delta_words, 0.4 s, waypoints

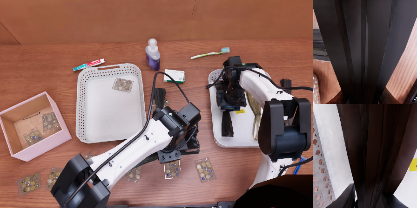R 277 852 377, 1 100 -7, 100 -1 -3, 23. L 32 766 182, 0 100 -5, 22 -5 -97, 21. Camera 896, 0 91 42, 100 0 0

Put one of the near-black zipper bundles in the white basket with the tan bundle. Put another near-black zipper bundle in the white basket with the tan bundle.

R right 2 down 33 near 13 tipnear 3 close 23 L right 12 down 6 away 11 tipnear 3 ccw 6 close 21
